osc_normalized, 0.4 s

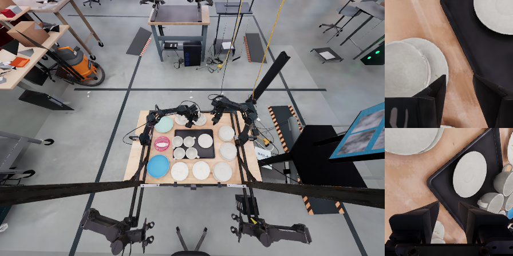R 160 -204 129, -49 27 -83, -71 43 56, 30. L 183 -17 103, -10 -45 -89, -91 40 -11, 32. Camera -301 4 1055, 41 0 -91, 0 -100 0

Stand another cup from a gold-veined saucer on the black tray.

[0.000, 0.000, 0.000, 0.000, 0.000, 0.000, 0.24, 0.163, -0.112, -0.012, -0.125, -0.083, -0.041, 0.21]
